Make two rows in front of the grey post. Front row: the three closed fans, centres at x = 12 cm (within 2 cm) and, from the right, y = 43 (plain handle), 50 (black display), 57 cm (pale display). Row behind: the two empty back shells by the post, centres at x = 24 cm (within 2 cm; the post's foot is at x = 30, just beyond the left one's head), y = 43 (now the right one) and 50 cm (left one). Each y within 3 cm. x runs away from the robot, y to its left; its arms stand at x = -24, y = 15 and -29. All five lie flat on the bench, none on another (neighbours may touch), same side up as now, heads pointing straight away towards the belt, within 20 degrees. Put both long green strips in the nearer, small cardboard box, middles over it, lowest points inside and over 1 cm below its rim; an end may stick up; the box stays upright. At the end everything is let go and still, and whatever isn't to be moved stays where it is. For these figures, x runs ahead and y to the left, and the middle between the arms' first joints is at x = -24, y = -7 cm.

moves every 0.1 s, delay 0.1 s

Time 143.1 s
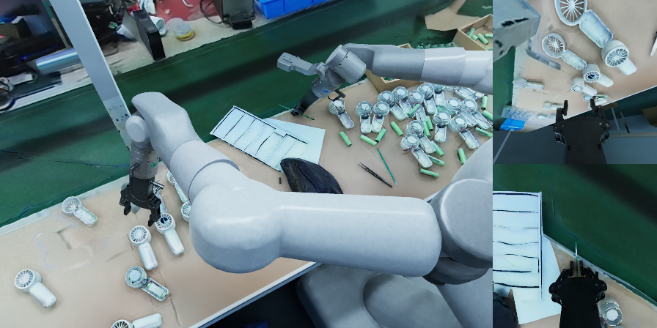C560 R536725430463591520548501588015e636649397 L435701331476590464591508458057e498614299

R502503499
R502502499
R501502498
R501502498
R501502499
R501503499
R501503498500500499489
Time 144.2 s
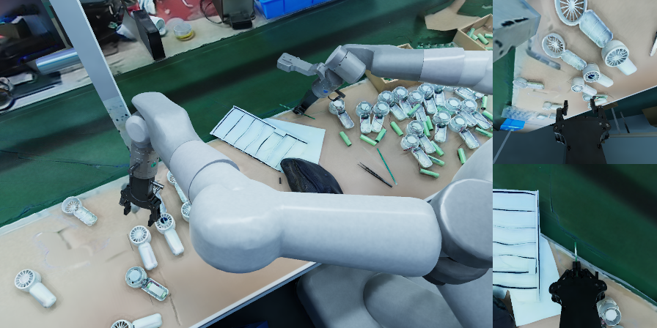C560 R537726431464591521549499587003e636649397 L435701331476590464591508458057e498614299

R500501498
R500497498
R500493498
R499484498
R497475500e505487510
R496476501e504484511
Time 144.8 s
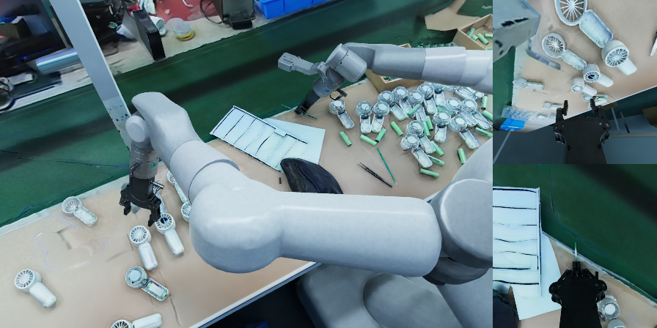C560 R538723429465592519548500587003e637648397 L435701331476590464591508458057e498614299

R497480507
R496488504
R496492502
R496494502
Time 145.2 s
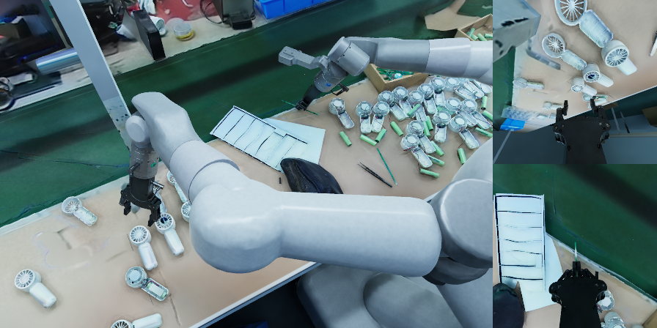C560 R538719429465592520548500588003e638645400 L435701331476590464591508458057e498614299

R496494502
R497494502
R497494502
R497495501
R498497501
